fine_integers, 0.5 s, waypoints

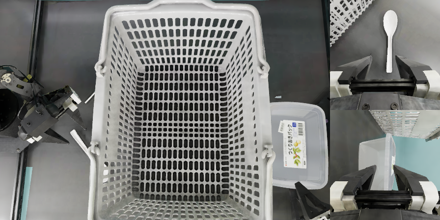R -179 -286 74, 86 48 -16, 17 1 99, 32. L -54 262 74, -42 -44 -79, -68 73 -4, 51. Camera -163 -14 793, 24 6 -97, 3 -100 -5
-17866,-28557,7396,10836,16925,15129,3156,-5428,26202,7380,9039,-23590,3587,5084

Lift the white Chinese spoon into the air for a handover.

-17861,-28561,7399,10838,16915,15135,3174,-5954,27677,3079,8811,-24011,2682,4990
